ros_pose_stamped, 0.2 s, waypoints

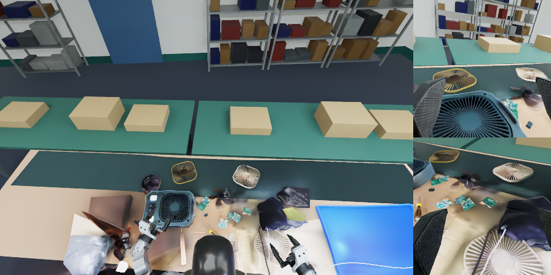R 167 -271 197, 87 42 -26, 42 -91 -4, 82. L 274 236 210, 92 -39 5, -39 -91 13, 82. Camera -61 10 1081, 67 3 -74, 2 -100 -2
right_pose: {position: {x: 0.1673, y: -0.2707, z: 0.1970}, orientation: {x: -0.776, y: -0.161, z: -0.592, w: 0.146}}
right_gripper: {position: 0.0822}
left_pose: {position: {x: 0.2742, y: 0.2363, z: 0.2101}, orientation: {x: 0.682, y: -0.092, z: 0.700, w: 0.192}}
left_gripper: {position: 0.0822}

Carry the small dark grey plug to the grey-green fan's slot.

left_pose: {position: {x: 0.3089, y: 0.2051, z: 0.2250}, orientation: {x: 0.648, y: -0.060, z: 0.722, w: 0.237}}
